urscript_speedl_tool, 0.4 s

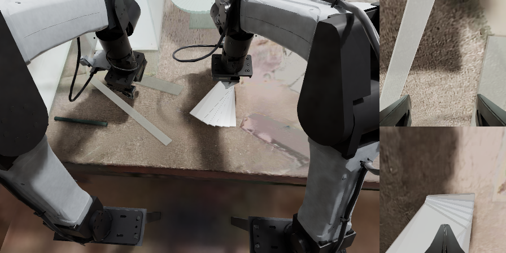R 96 491 341, 0 100 1, 100 0 -5, 0. L -172 469 321, -5 100 0, 27 2 96, 56. Camera 525, -2 92 39, 100 3 0

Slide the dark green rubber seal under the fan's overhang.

speedl(in_tool([0.000, 0.000, 0.000, 0.00, 0.00, 0.00]), a=5) # right
rq_move(255) # right
speedl(in_tool([0.075, -0.111, 0.001, 0.02, 0.10, -0.13]), a=5) # left
rq_move(131) # left
